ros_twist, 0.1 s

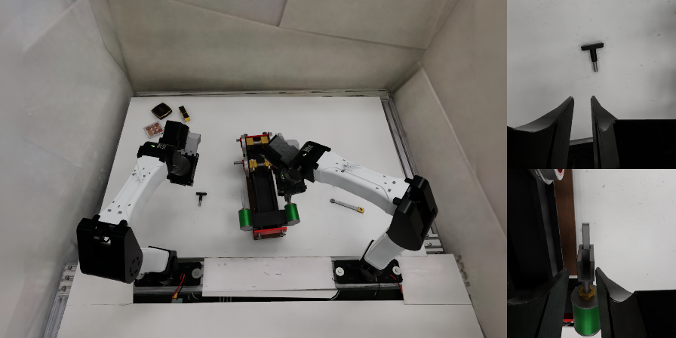R 220 -61 146, 36 6 -93, 12 -99 -2, 30. L 259 251 142, 36 -9 -93, -21 -98 1, 19. Camera -178 44 953, 51 0 -86, -1 -100 0

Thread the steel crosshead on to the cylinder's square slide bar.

right_twist: {linear: {x: 0.000, y: 0.000, z: 0.000}, angular: {x: 0.00, y: 0.00, z: 0.00}}
right_gripper: {position: 0.030}
left_twist: {linear: {x: 0.000, y: 0.000, z: 0.000}, angular: {x: 0.00, y: 0.00, z: 0.00}}
left_gripper: {position: 0.019}
